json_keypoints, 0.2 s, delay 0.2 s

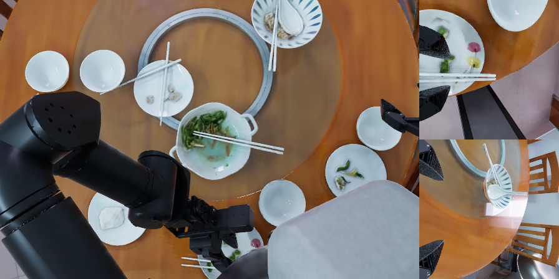R 377 -343 215, 79 21 -58, 26 -97 0, 92. L 53 79 80, -49 -42 -77, -87 23 43, 43. Camera 169 123 1002, 19 -3 -98, -14 -99 0
{"right": {"points": [282.9, -368.2, 284.6, 362.5, -288.4, 215.0, 391.7, -396.9, 214.7]}, "left": {"points": [112.1, 128.4, 171.6, 25.8, 85.7, 93.3, 80.5, 71.4, 66.1]}}

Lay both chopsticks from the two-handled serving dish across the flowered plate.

{"left": {"points": [124.7, 123.6, 172.1, 39.1, 79.8, 93.6, 94.8, 64.3, 67.2]}}
